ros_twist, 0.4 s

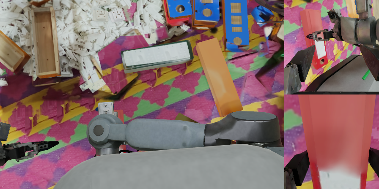R 210 101 26, 0 1 -100, 0 -100 -1, 78. L 199 253 259, 21 -78 -59, -12 -62 77, 68. Camera 96 16 1201, 22 -2 -97, -9 -100 0

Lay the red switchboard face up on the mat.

right_twist: {linear: {x: 0.001, y: 0.001, z: 0.002}, angular: {x: 0.00, y: 0.00, z: 0.00}}
right_gripper: {position: 0.093}
left_twist: {linear: {x: 0.000, y: 0.000, z: 0.000}, angular: {x: 0.00, y: 0.00, z: 0.00}}
left_gripper: {position: 0.070}
